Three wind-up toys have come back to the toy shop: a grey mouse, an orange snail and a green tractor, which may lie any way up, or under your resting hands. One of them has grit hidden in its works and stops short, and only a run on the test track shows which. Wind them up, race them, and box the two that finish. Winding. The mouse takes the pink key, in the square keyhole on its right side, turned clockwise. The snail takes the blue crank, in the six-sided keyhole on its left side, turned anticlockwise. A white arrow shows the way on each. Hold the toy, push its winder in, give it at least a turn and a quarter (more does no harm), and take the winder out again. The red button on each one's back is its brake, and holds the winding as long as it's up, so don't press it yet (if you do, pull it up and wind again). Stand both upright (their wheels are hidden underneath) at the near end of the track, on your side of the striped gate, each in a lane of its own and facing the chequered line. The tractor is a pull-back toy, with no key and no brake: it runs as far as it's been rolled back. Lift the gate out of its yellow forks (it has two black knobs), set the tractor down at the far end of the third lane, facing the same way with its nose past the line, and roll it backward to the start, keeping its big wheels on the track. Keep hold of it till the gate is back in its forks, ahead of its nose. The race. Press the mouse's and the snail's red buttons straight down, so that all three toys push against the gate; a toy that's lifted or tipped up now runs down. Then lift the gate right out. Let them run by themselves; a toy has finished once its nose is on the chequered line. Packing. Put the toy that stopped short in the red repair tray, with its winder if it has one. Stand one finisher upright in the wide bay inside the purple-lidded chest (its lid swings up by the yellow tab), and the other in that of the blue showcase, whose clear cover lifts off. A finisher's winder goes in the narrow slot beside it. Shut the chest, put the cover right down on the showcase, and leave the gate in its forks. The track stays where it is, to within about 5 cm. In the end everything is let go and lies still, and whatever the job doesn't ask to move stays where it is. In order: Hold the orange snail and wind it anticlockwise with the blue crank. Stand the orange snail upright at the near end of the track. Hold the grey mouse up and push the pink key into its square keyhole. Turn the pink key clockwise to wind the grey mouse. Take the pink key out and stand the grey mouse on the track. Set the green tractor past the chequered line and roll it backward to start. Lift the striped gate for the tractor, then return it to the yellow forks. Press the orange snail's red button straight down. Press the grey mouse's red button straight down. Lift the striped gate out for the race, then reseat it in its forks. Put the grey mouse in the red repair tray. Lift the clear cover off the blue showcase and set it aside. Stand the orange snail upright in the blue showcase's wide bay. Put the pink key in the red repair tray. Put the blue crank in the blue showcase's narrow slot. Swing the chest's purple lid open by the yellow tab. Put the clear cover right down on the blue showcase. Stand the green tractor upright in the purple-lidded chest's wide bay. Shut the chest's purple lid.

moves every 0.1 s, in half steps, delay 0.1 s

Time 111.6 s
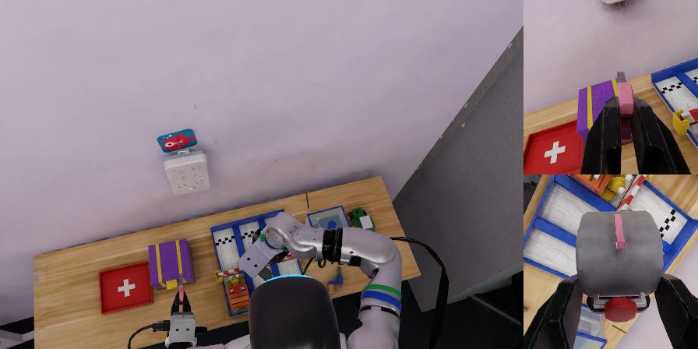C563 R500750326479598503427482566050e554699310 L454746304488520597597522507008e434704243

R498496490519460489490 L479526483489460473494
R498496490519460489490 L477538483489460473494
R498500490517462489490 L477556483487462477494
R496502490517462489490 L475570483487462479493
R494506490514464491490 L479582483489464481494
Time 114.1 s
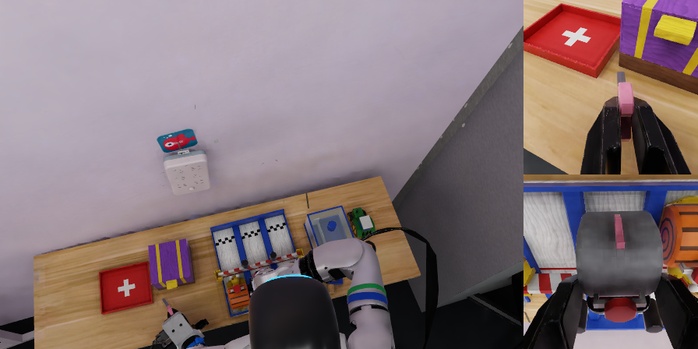C563 R501772314495597524403501476050e544704310 L442779299445543571579498562008e452726243

R496518504
R498512504
R496508504
R496504504
R496504504
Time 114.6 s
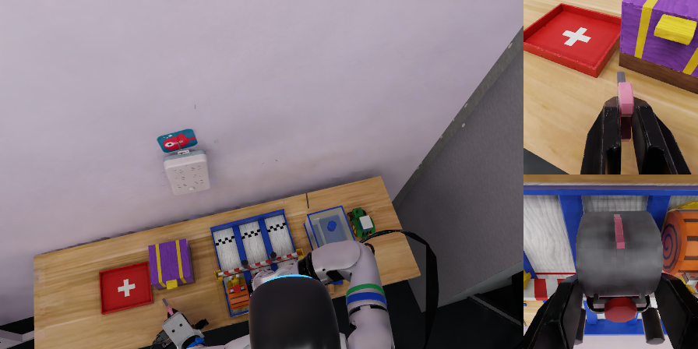C563 R501775314495597524403501475050e543706309 L442779299445543571579498562008e452726243

R498504502
R498504502
R496502502
R498500504
hold
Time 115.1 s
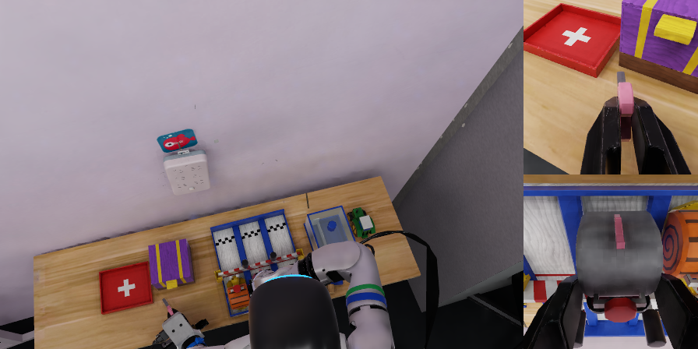C563 R501775314494597524403501476050e543706309 L442779299445543571579498562008e452726243

hold
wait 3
R502506502502502500490 L500508498
R502512504504504500490 L500514498502500502493
R502516506504504500490 L498518498
R502512504 L494510500
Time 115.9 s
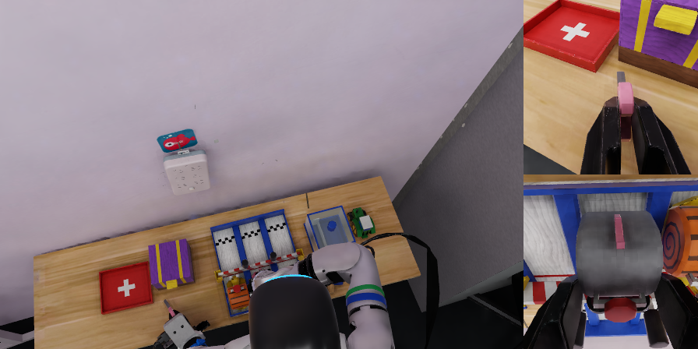C563 R500776314494596526402500478050e543707308 L443781299445543572579498562008e453727243

R502512502 L492510500
R502514500 L494512502
R502516498 L494516500
R502514498 L492514500
R500510498 L492508500
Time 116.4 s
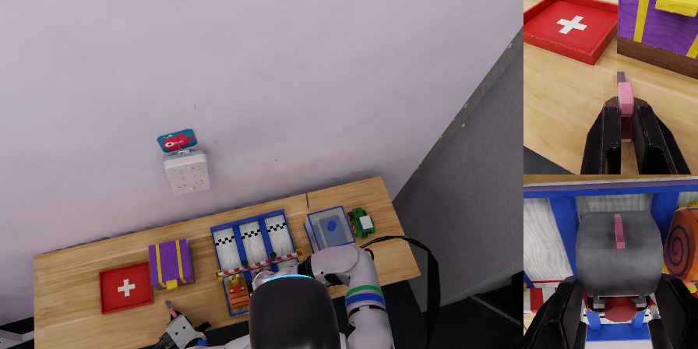C563 R501779315494596526402499479050e543709308 L443784299445542572579499561008e456729244

R500506498 L492502500
R500504498500498498514 L494502500500496502520
R502502496500498498514 L496500500500496500520
R502502496500498498511 L496500500500498500515
R502502496 L496498502
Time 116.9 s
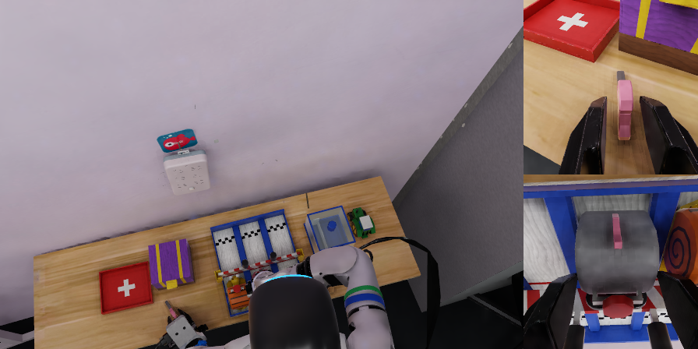C563 R500780315494596527402499479061e542709308 L443784299445542572579499561026e457730245

L496500502
hold
hold
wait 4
R500468500500502502500 L498470496
R502436500 L496438492
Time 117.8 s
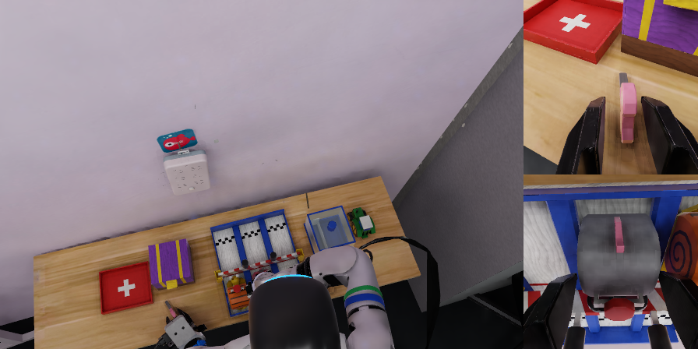C563 R501779315494596527402500478062e543709308 L442784299444542571578499562027e456729244

R504432500494510510500 L499428476
R508448496487514515500 L502438460502504496500
R508468496487514515500 L498456462
R510476496485518519491 L503472482
R516480497481524525491 L506488498
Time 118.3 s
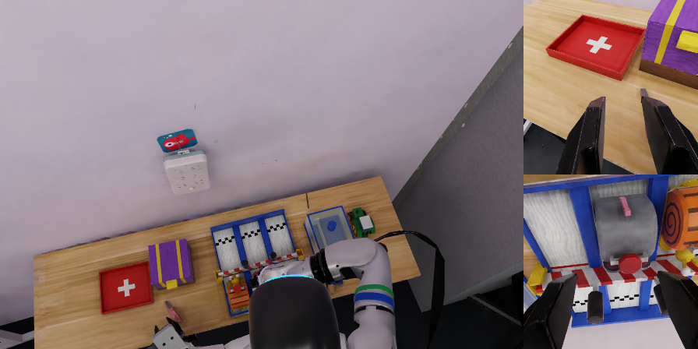C563 R504769315489597522401492487059e552703309 L439771292444542572579500562027e447720237

R524482497477530529494 L504496500
R520480495477530531500
R518482495479530529500 L502498498
R518482497479530529500
R520484499479530529500
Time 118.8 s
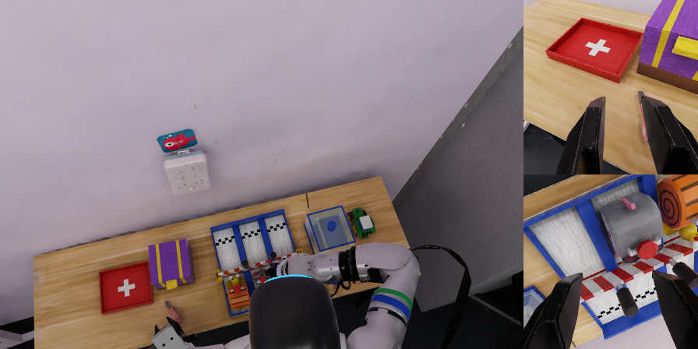C563 R510766315476596511404474512053e564702305 L439771292444541572579499562027e447719237

R520486501479532531500
R520488501481532529500
R522488503481534529500
R524488505483534529500
R524490507483536529500
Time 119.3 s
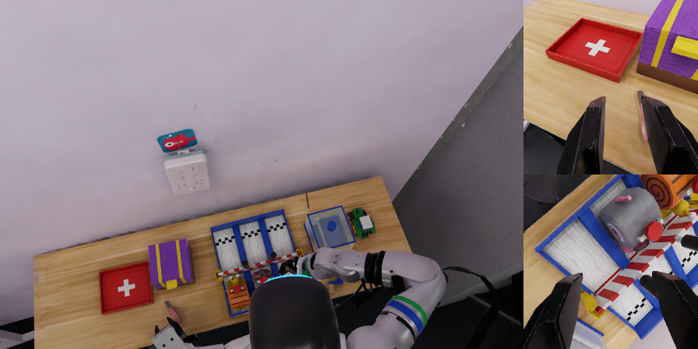C563 R516764315459591506417460539053e574701299 L439771292445541572579499561027e447719237

R524492509483536527500
R526492509483536527500
R528492511485538525500
R529492513485540525500
R529492515485540525500
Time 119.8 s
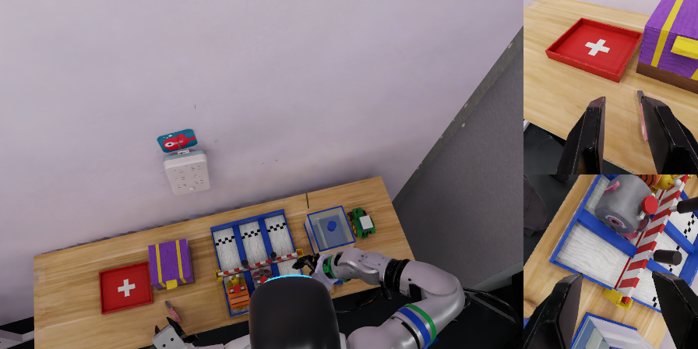C563 R522764316444583508440453565053e581700292 L439771292445541572579499561027e447719237

R531492517485540523500
R531492519485542523500
R531492519487542523500
R533492522487544521500
R535492524487544521500
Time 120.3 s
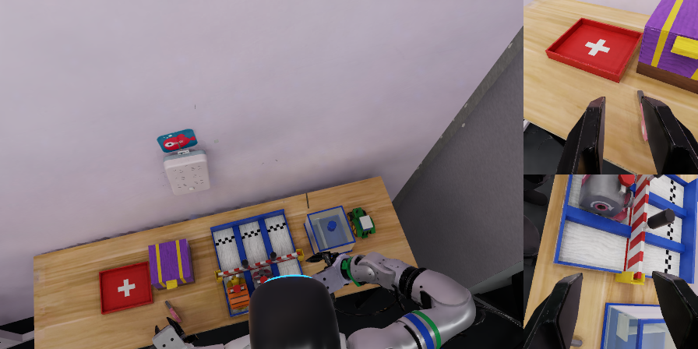C563 R529764319435574516469455584053e584700287 L439771292445541572579499561027e447719237

R537492524487544519500
R539494526487544519500
R541494528489544518500
R541494528489546518500
R543494530489546516500
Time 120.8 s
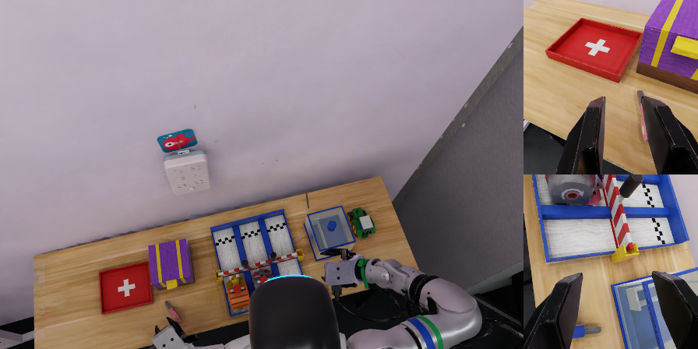C563 R536763323432568529502462592053e586700283 L439771292445541572579499561027e447719237

R545494530489548516500
R547494532489548516500
R547494532489548514500
R546494534489548514500
R549496532487548511500
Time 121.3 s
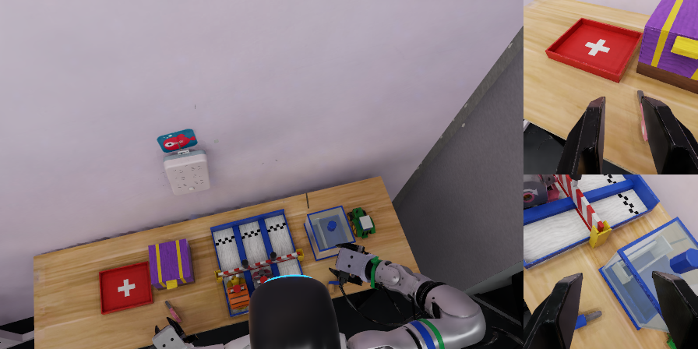C563 R544763329438563546539474588053e587700281 L439771292445541572579499561027e447719237

R552498534487548511500
R554498535488548509500
R554500537488550507500
R554502535488550507500e502504490
R554504535488550507500e502506492
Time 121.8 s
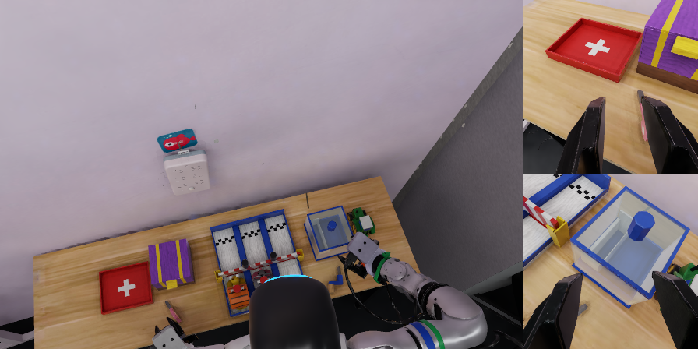C563 R553763336451564559568486572053e587700280 L439771292445541572579499561027e447719237

R552502538490548508500
R550502542492548508500
R554508541490548508500
R552508538490546506500
R548508534492542504500
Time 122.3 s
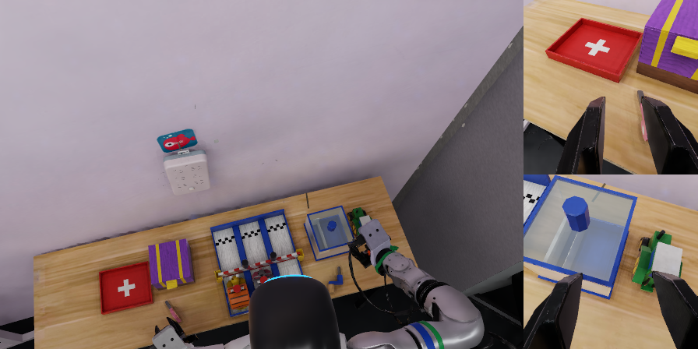C563 R561765342466567566587496549053e587702280 L439771292445541572579499561027e447719237

R543506528494536502500
R537506524496528502500
R533502522496522502500
R529502519498520500500
R527500517498518500500
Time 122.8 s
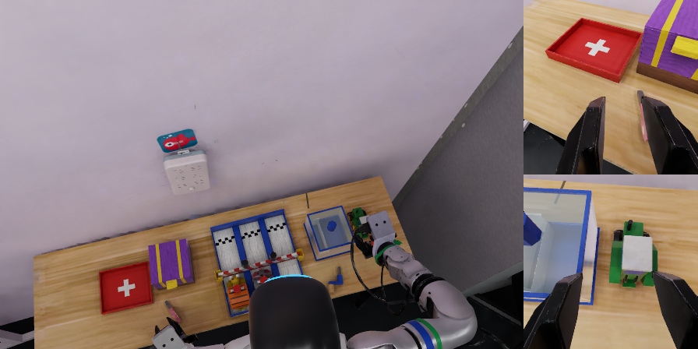C563 R567768347478570568596501529053e585704282 L439771292445541572579499561027e447719237

R525500517498518500500
R525498517500518500500
R525498515500514500500
R520496511500510500500
R516494509502506498500
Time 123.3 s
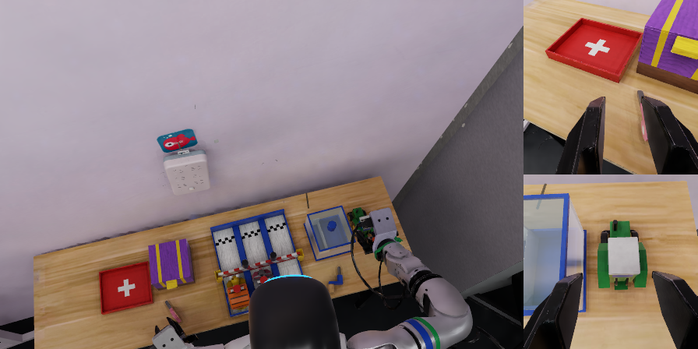C563 R569770349483571568598502521053e584706283 L439771292445541572579499561027e447719237

R512492507
R512492507
R510492506
R510492506
R510492504
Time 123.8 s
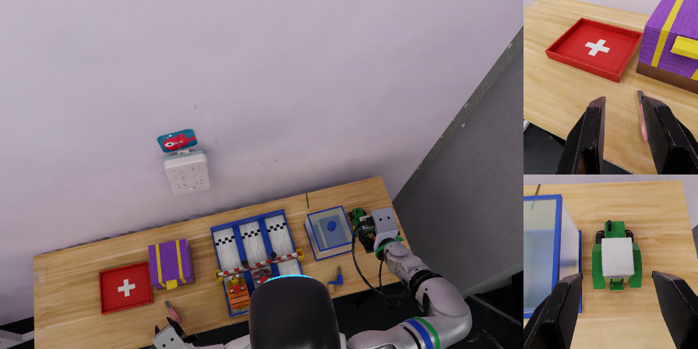C563 R570770349485571568598502520053e584706284 L439771292445541572579499561027e447719237

R508494504
R506496502
R504498500
hold
hold
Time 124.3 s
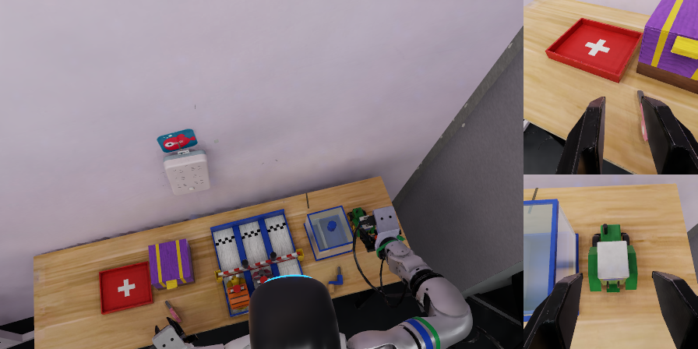C563 R571769350485571569598501519053e584706284 L439771292445541572579499561027e447719237

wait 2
R495512512500498500500
R491520524
R491522528500496500500
R495522520
R497520514
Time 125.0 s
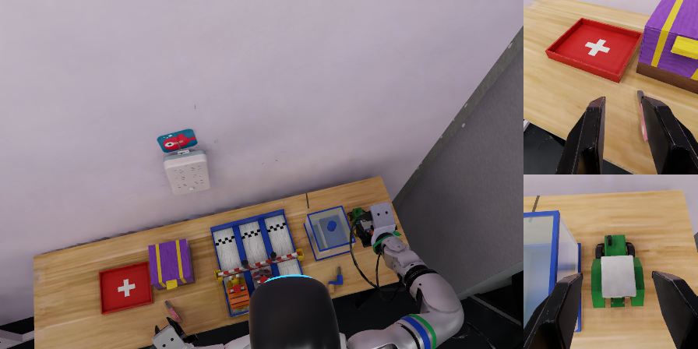C563 R569771354484570570598503520053e582709286 L439771292445541572579499561027e447719237

R497518512
R498516510
R498516510
R496516510
R496514510
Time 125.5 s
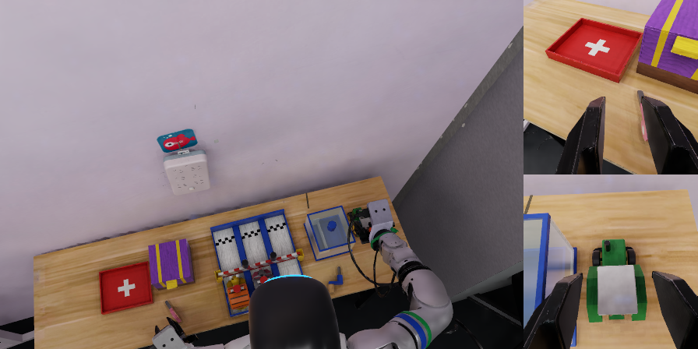C563 R568774357484570570598503520053e578711289 L439771292445541572579499561027e447719237

R496510506
R496506502
R494502500
R492502500
R494502500
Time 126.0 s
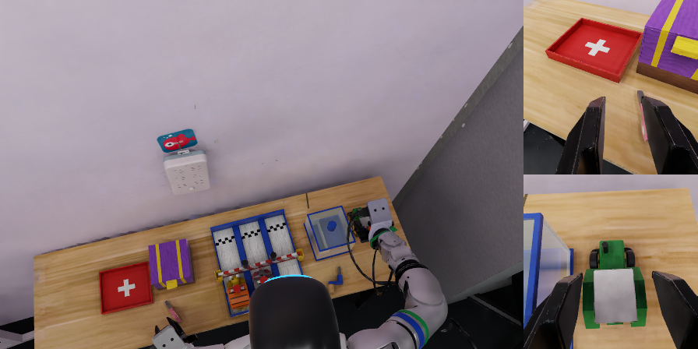C563 R569775358484570569598502520053e577713290 L439771292445541572579499561027e447719237

R496502500
R494502500
R496502500
hold
hold
hold
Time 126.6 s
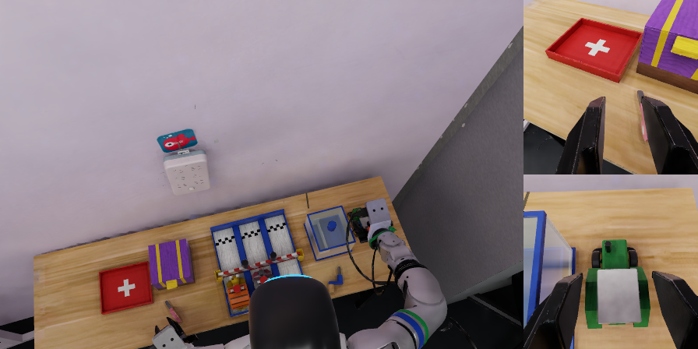C563 R568776358484571569598502521053e577713290 L439771292445541572579499561027e447719237

hold
R500500500500498500460
R500500500500498500460
R500500500500500500461
R500500500500500500474
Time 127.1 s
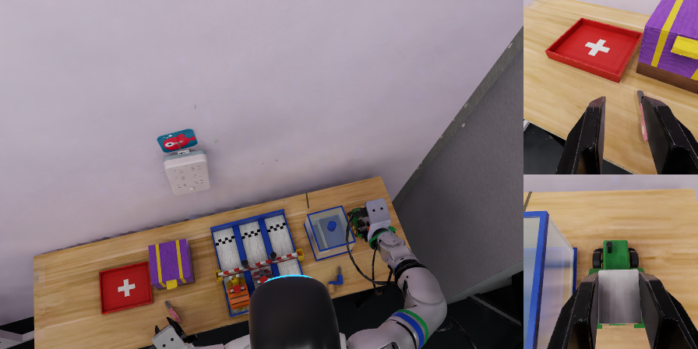C563 R568776358483571569598502522027e577712290 L439771292445541572579499561027e447718237

R500500500500500500474
R502500500500500500474
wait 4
R503474486 L521476513498516500510
R507450474500498502490 L541454528494530500510
R506448450 L553454532494536500505
R503458440502498508490 L555470531494534498500
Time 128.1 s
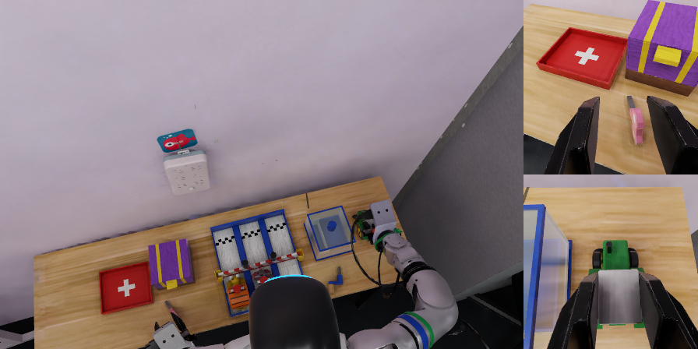C563 R571771352484572568597501522027e582707286 L444765295455543578587500550036e443715238

R503466436504498506490 L547480526494530498500
R503466438508498506490 L543486528496528498500
R507464440508498506490 L545492526496528498500
R511466436508498504490 L543498524496528500500
R506472460508498504490 L529500517496520500500
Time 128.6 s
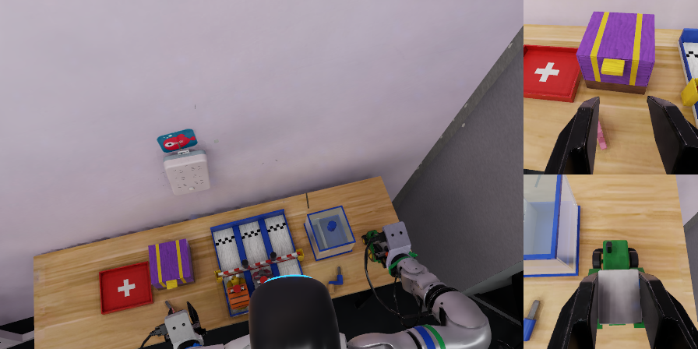C563 R575766337482572567597502523027e589699276 L452762300470546584595501533036e439712241

R497482486506500504490 L537500522494526500500
R496490500 L547500530494534500500
R504494500 L558500537492542500500
R506494500 L560502535492542498500
R506496500 L560504535490542498500
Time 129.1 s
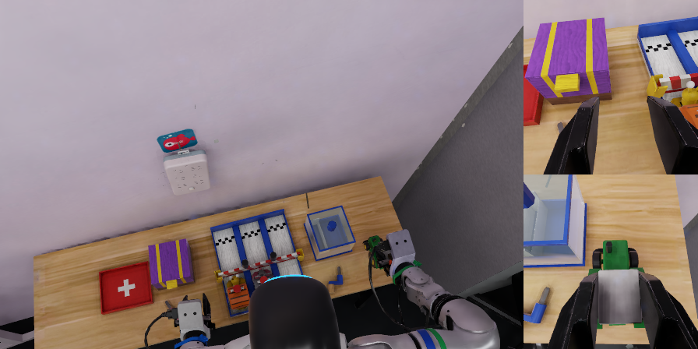C563 R574764333480570569597504524027e590695274 L463762307494549587600502505036e436711247

R506496500 L560504535490542500500
R504496500 L560502535490542500500
L559504533490542500500
L555506531492540500500
L547508526494534500500
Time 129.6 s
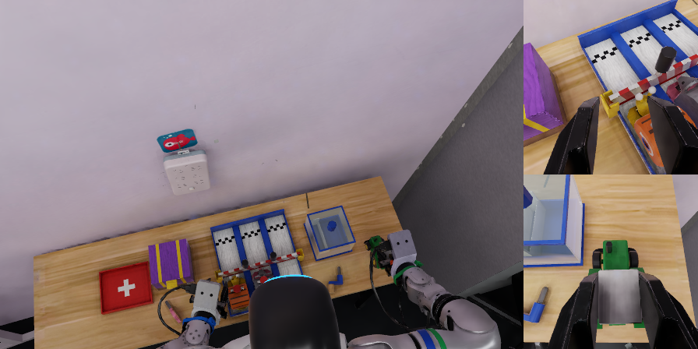C563 R575764333481570569597503523027e590695273 L475763314520554582597501476036e434711255

L535508524494528500500
L521504515496516500500
L517504515498512500500
L519502515498512500500
L519500521500514500500
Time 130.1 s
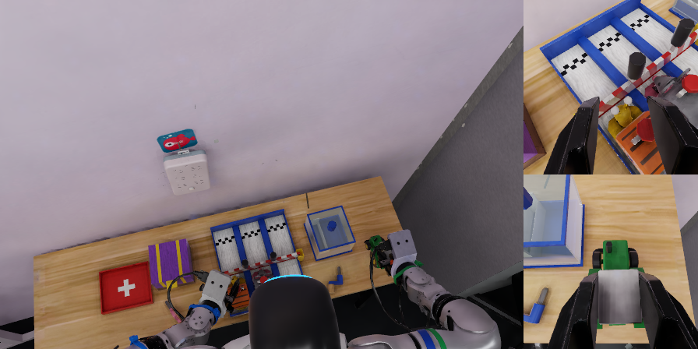C563 R575763333481570569597503523027e590695273 L482764317534557575591500459036e434712260

L515500517500512500500
L513500517500510498500
L513500517500510498500
L515498519500510500500
L511498517500506500500
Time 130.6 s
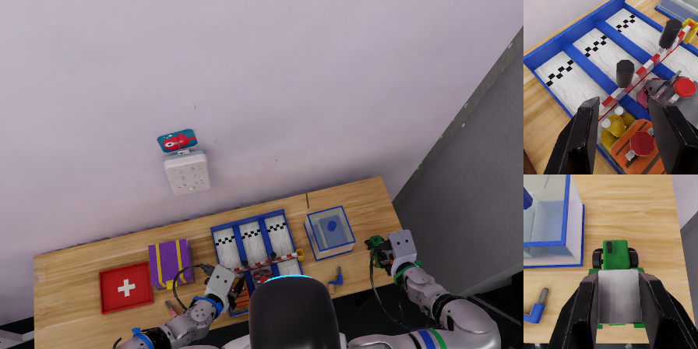C563 R575763333481570569597503523027e590695273 L485766319541558571587499451036e435713263

L505496512
L502494510
L501492512
L501492512
L501490512
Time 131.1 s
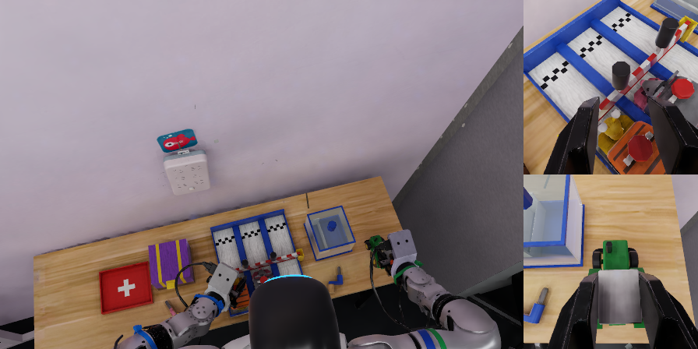C563 R575763333481570569597503523027e590695273 L486766319542559569586498449036e436714264

L502492510
L502494508
L502494506
L500496504
hold
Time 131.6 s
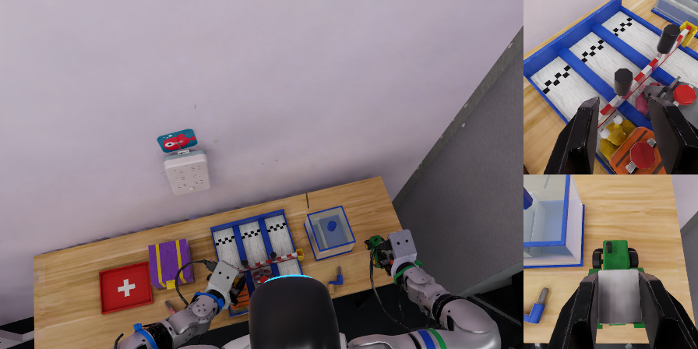C563 R575763333481570569597503523027e590695273 L486766321542558570586499449036e436714265

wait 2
L508510508
L513518517
L509520516
L506522510
L506520510
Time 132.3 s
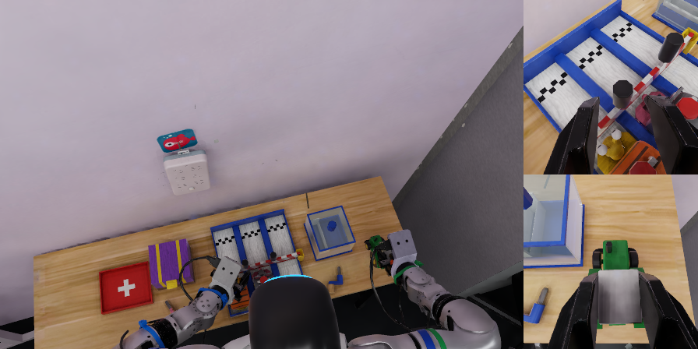C563 R575763333481570569597503523027e590695273 L488767324542557570586498450036e438717267

L508518510
L502514506
L504512506
L506512506
L508512508
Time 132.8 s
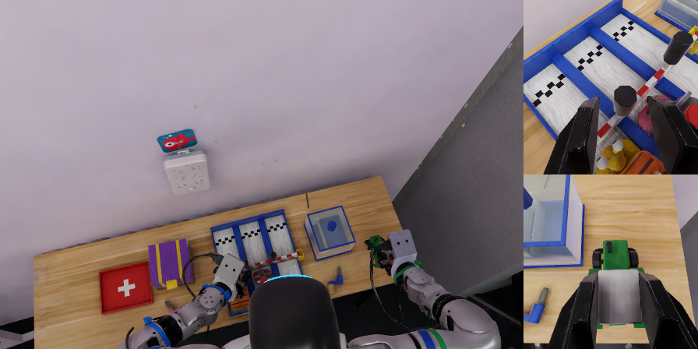C563 R575763333481570569597503523027e590695273 L489770326542558570586498450036e440718268

L504512506
L502510504500500500464
L500506500500500500464
L502502500502500500479
L502502500502500500486
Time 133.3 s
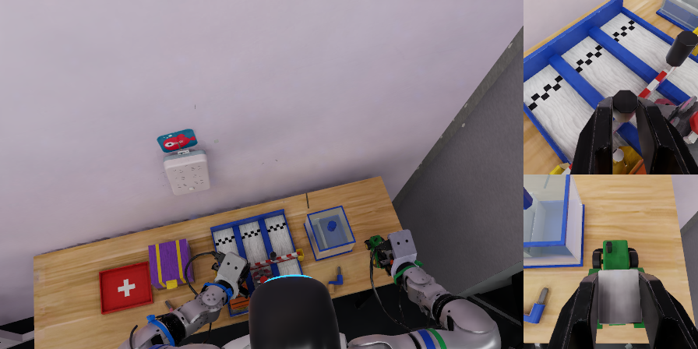C563 R575763333481570569597503523027e590695273 L490771327542558570587498450016e441720269

L502502500502500500486
L500502500500500500486
hold
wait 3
R484478489 L500494500
R469454479500500502490 L500486500
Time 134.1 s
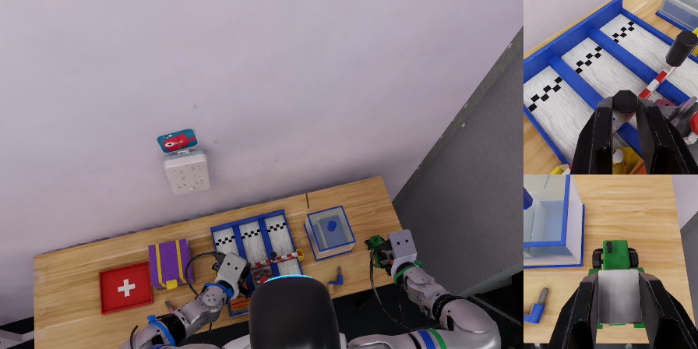C563 R575763333482570569597503523027e590693273 L490771327542557570586498450016e441720269

R453438470500498506490 L502478500
R457456478500498508490 L502480502
R449466476500498508490 L502480502
R441468469500500506490 L500478502
R432462463 L500476502
